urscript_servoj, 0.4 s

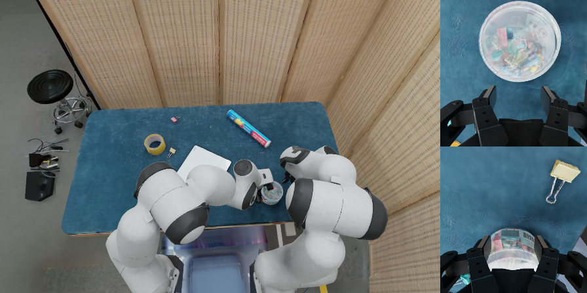R joints 4 3 -20 -152 29 143 -8, 374 -322 72, -6 30 -95, -98 -20 0, 55. L joints -47 18 -7 -137 -33 170 12, 345 -185 71, 6 -30 -95, -98 -21 0, 55. Camera -94 -7 1252, 50 1 -87, 3 -100 1
servoj([0.0732, 0.0594, -0.3487, -2.6505, 0.5017, 2.4954, -0.1328]) # right
rq_move(90) # right
servoj([-0.8125, 0.3205, -0.1156, -2.3934, -0.5747, 2.9673, 0.2107]) # left
rq_move(90) # left

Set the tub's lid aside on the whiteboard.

servoj([-0.8137, 0.3131, -0.1159, -2.3985, -0.5753, 2.9677, 0.2096]) # left
